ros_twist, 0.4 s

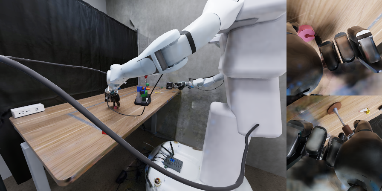R 372 -483 57, 59 63 -50, -73 68 0, 33, tips -24 -140 245, -22 -183 245, -5 -143 145, 21 -137 143, 37 -147 131. L 584 276 12, 1 0 -100, 97 -23 1, 39, tips -45 143 232, -45 193 230, -20 155 132, 0 156 130, 15 166 116. Camera 20 779 294, 52 -82 -26, -84 -54 0

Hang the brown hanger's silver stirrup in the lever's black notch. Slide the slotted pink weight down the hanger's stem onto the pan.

right_twist: {linear: {x: 0.000, y: 0.000, z: 0.000}, angular: {x: 0.00, y: 0.00, z: 0.00}}
right_gripper: {position: 0.032}
right_thumb: {thumb_x: 0.000, thumb_y: 0.000, thumb_z: 0.000}
right_index: {index_x: 0.000, index_y: 0.000, index_z: 0.000}
right_middle: {middle_x: 0.000, middle_y: 0.000, middle_z: 0.000}
right_ring: {ring_x: 0.000, ring_y: 0.000, ring_z: 0.000}
right_little: {little_x: 0.000, little_y: 0.000, little_z: 0.000}
left_twist: {linear: {x: 0.000, y: -0.001, z: -0.002}, angular: {x: 0.00, y: 0.00, z: 0.00}}
left_gripper: {position: 0.035}
left_thumb: {thumb_x: 0.000, thumb_y: 0.000, thumb_z: 0.000}
left_index: {index_x: 0.000, index_y: 0.000, index_z: 0.000}
left_middle: {middle_x: 0.000, middle_y: 0.000, middle_z: 0.000}
left_ring: {ring_x: 0.000, ring_y: 0.000, ring_z: 0.000}
left_little: {little_x: 0.000, little_y: 0.000, little_z: 0.000}
